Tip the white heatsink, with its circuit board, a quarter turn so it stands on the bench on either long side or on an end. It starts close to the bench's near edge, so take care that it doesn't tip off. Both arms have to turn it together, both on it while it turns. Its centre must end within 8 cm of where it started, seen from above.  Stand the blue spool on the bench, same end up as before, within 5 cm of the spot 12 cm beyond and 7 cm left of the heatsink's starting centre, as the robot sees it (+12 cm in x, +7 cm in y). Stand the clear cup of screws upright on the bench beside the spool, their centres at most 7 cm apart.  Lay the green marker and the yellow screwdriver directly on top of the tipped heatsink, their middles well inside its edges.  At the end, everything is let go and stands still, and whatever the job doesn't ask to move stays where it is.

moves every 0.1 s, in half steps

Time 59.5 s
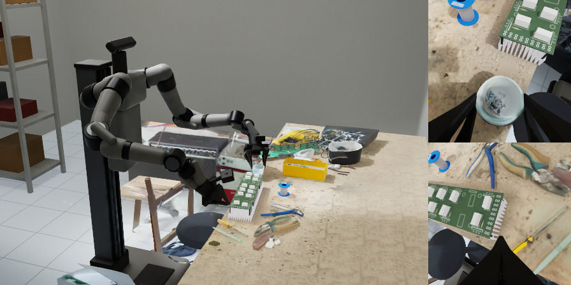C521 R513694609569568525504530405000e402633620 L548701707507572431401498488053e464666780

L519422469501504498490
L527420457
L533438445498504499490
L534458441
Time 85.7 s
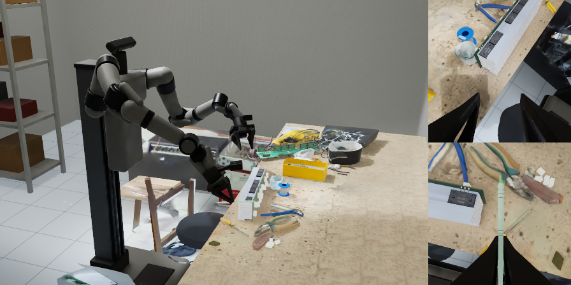C521 R517689606559580490493492401006e420603629 L535679705518567428403499474048e458668786

R508486511496488498494
R508486511496488498494
R509488518496482498494
R512486526495480497494
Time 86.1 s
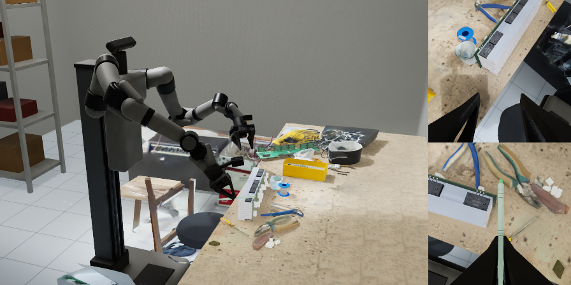C521 R518687610560580494503491400006e420601629 L535679705518567428403499474048e458668786

R513484524495480497494
R507488514496488498494
R507490512496488498494
R510490520494482499494
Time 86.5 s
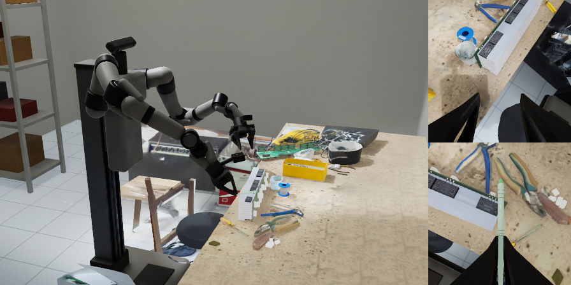C521 R520686613561579499513488401006e420600629 L535679705518567428403499474048e458668786

R513490524494480499494
R515486529495480497494
R510490520496486498494
R509494518498486499494
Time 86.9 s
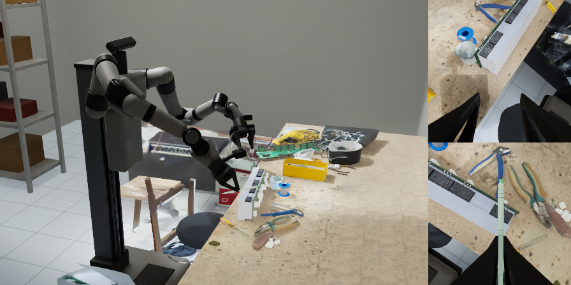C521 R522684617562579503522486404006e420599630 L535679705518567428403499474048e458668786

R510494520496482498494
R512492526495480497494
R512490526495480497494
R510492516496488498494
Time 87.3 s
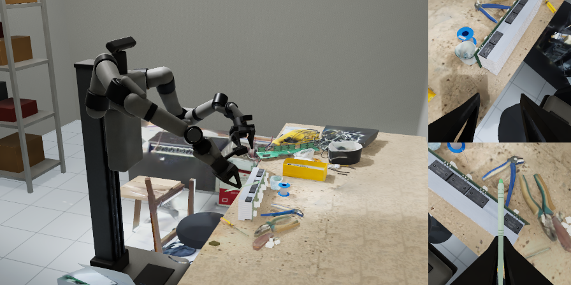C521 R524683623562578510535484408006e421598631 L535679705518567428403499474048e458668786

R510494516496488500494
R509496522494482499494
R514492526495480497494
R514492526495480497494
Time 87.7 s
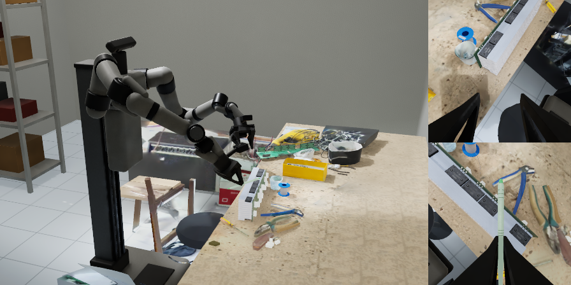C521 R526683627561578515544482412006e423598632 L535679705518567428403499474048e458668786

R509494513496488498494
R507496512496488498494
R509496518494484499494
R512496526494480499494
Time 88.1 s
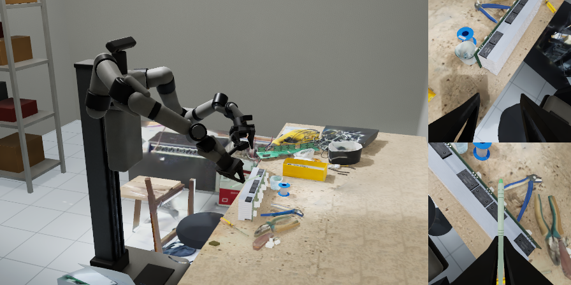C521 R528682632560578520554480418006e424598633 L535679705518567428403499474048e458668786

R515494529496480498494
R509496513496488498494
R508496511496488498494
R509496518495484497494
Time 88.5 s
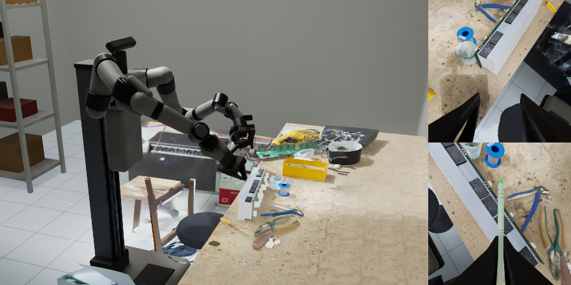C521 R529682636558578525562478425006e426598634 L535679705518567428403499475049e458668786

R512496526495480497494
R513498528495480497494
R509498513496488500494
R508498515496488500494
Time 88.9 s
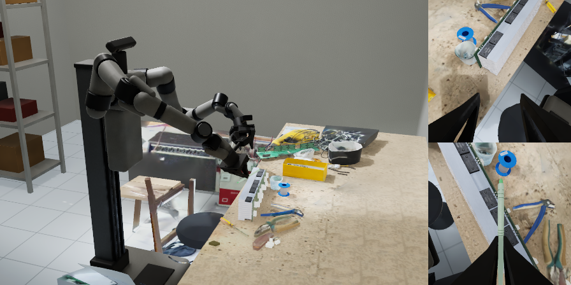C521 R531682641555578529570476432006e428599635 L535679705518567428403499475049e458668786

R511498519495484497494e506510501
R514496526495480497494e508512502
R514498526496480498494
R509504519498488499494
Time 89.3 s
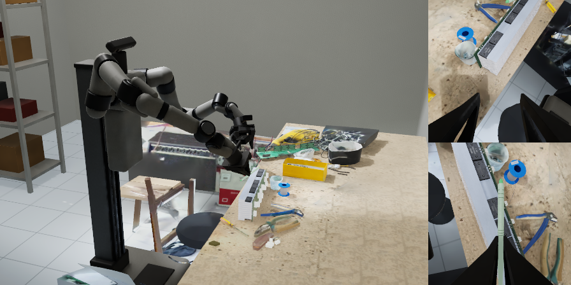C521 R533681645552578534577473443006e430600636 L535679705518567428403499475049e458668786

R510500516498490499494
R511498519496484498494
R516498527495480496494
R515500529495480496494
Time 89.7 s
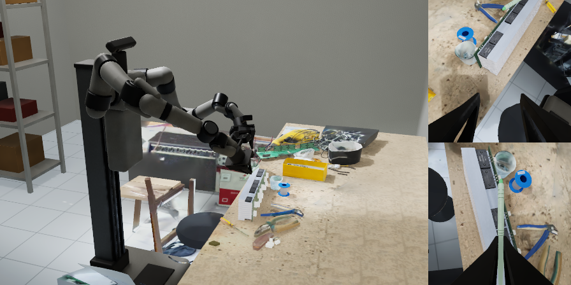C521 R535682650549579538583471452006e432601637 L535679705518567428403499475049e458668786

R509502518498488499494
R510500516498490499494
R511502519496486498494
R513502528496482498494
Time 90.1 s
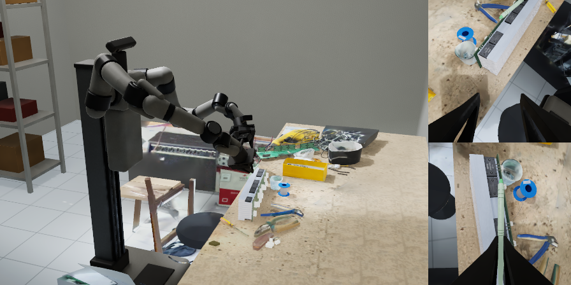C521 R537682653547579540586470459006e434603639 L535679705518567428403499475049e458668786

R514502531496482498494
R512502521496488498494
R511504519498492499494
R510506520498492499494
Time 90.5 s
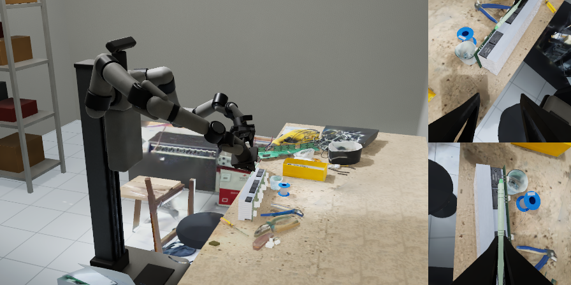C521 R539683658543579543590469468006e438604641 L535679705518567428403499475049e458668786

R512506526498492499494
R513506528498492499494
R513504524498492499494
R511504519498494499494
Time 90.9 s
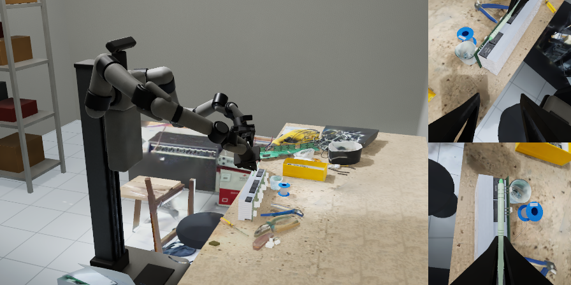C521 R541684663541580544591468473006e441606644 L535679705518567428403499475049e458668786

R507504512
R507506512
R508508511498498499494
R509508509
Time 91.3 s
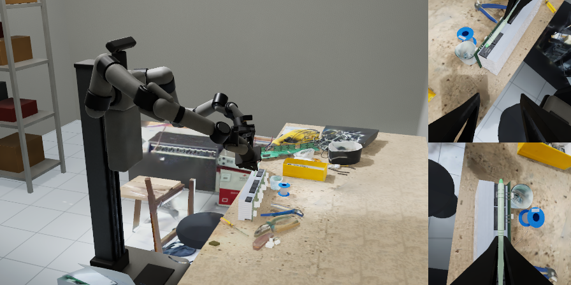C521 R542685666540580545592468475006e442607645 L535679705518567428403499475049e458668786

R506506510e503512499
R507506508e501512498
R504508506
R502510501
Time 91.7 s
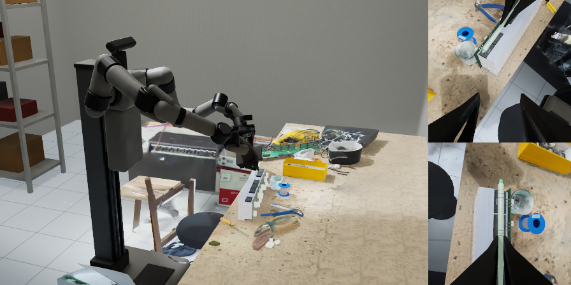C521 R543686669540579546592468476006e443609646 L535679705518567428403499475049e458668786

R505506503
R506506501
R506506501
R505508498
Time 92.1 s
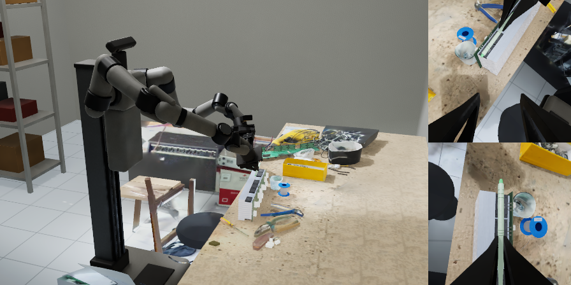C521 R544688671539580546592468477006e443610646 L535679705518567428403499475049e458668786

R504510497
R504512495
R505512494
R505506494
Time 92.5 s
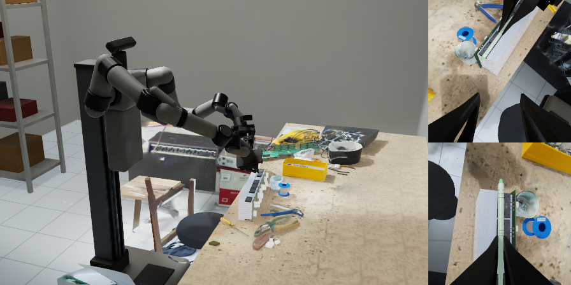C521 R544690671539580546592469476006e444611647 L535679705518567428403499475049e458668786

R504504495
R506504496
R504504495
R504500495
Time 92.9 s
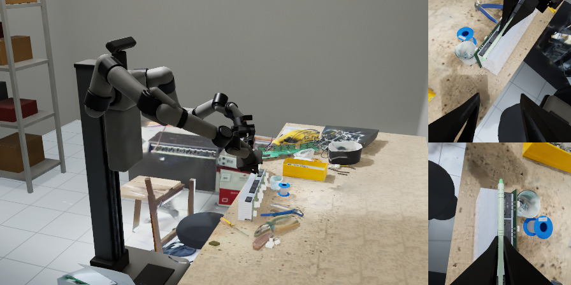C521 R544691671539580546592469476006e444612647 L535679705518567428403499475049e458668786

R504498495
R504498495
R505498494
R504498495
R502500496
hold
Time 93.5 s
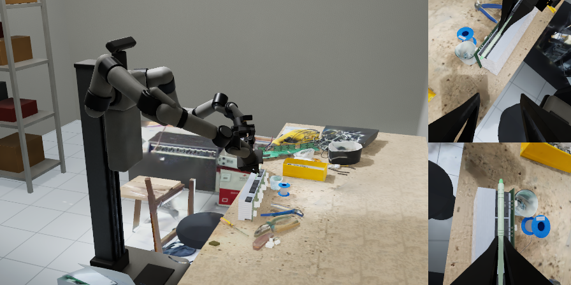C521 R544690670540580545592468476006e444612647 L535679705518567428403499475049e458668786

hold
R500500500500500500514
R500500500500500500514
R500500500500500500511
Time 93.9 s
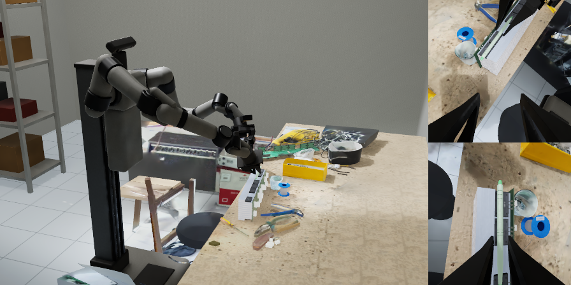C521 R545690670540580545592468476018e444611647 L535679705518567428403499475049e458668786

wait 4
R500496500
R500492500
R495478491
R491466487
R489466473502508501500
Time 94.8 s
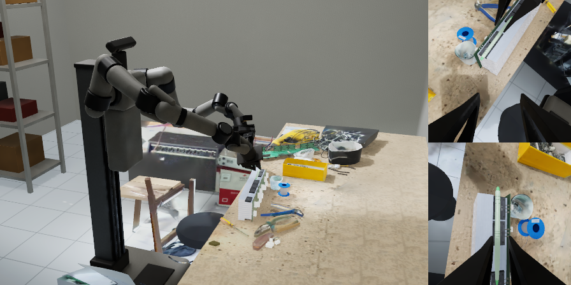C521 R544687671540579546591467477018e443610646 L535679705518567428403499475049e458668786

R484482464503512504500
R482490467505512504500
R485490471505512504500
R485490471506518505500
